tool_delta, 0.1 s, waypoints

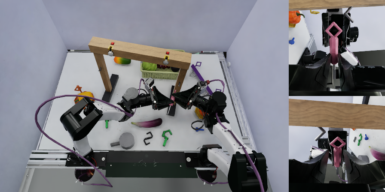R 157 716 423, -81 4 58, 7 100 3, 36. L 134 722 395, 98 -8 20, -7 -100 -4, 18. Camera 944, 1 86 51, 100 -1 0

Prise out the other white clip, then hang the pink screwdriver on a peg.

R500500500501501500464 L500502500499500500485
